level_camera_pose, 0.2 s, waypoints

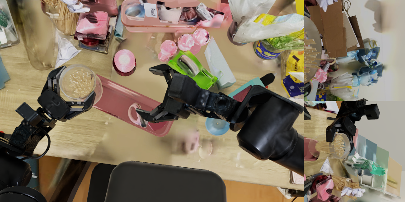R -20 844 171, -85 45 28, 31 -2 95, 93. L -182 926 220, 66 -1 75, 75 -1 -66, 94. Camera 1160, 0 99 17, 100 0 0
R495711293415545528531498595093 L455731305566499575575499434094

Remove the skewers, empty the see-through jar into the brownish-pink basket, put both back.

R507711288417543537540500592094 L439732309556500583583500444069
